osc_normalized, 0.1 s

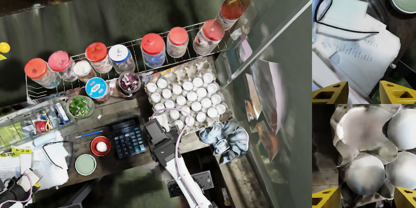R 270 -264 168, 18 -18 -97, 11 -97 21, 52. L 209 320 167, 15 -22 -96, -82 -57 1, 30. Camera 350 -231 1235, 4 -1 -100, -24 -97 0

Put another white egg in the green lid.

[0.004, -0.001, -0.018, 0.000, 0.000, 0.000, -0.09, 0.000, 0.000, 0.000, 0.000, 0.000, 0.000, 0.36]
